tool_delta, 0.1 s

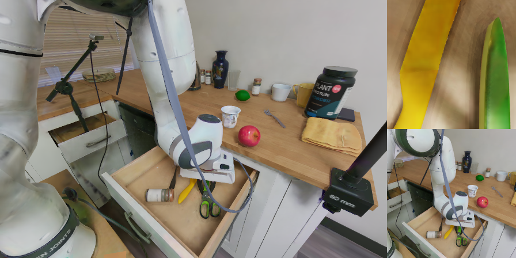R 43 555 405, -1 100 0, 98 1 -17, 20. Camera 376, -1 53 85, 100 1 0

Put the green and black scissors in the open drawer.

R503502506499501500489
